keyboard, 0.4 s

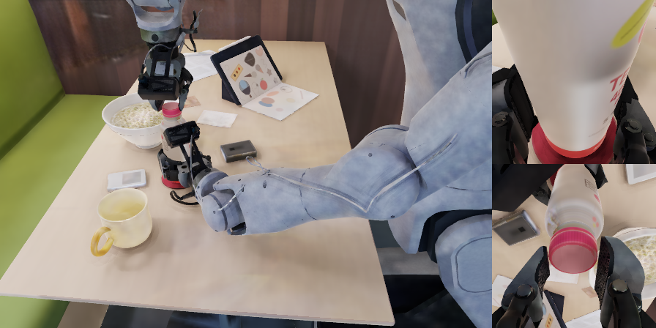R -162 393 726, 0 100 0, -100 0 9, 40. L -166 528 734, -57 10 82, 82 0 57, 67. Camera 591, 0 60 80, 100 0 0

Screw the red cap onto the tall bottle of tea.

R> a1 x40 L> f1 x40
